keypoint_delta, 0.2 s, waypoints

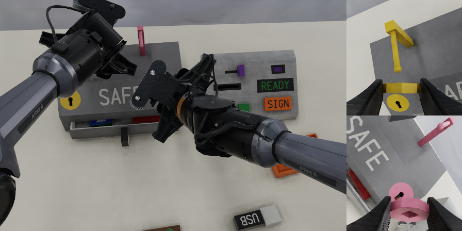R -1 573 432, -25 62 74, 54 -55 64, 36. L -160 551 486, -26 79 55, 92 38 -12, 38. Camera 729, 0 84 55, 100 0 0

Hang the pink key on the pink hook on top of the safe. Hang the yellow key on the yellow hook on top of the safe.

R500500500519481523481520477 L499497501463485504533514495
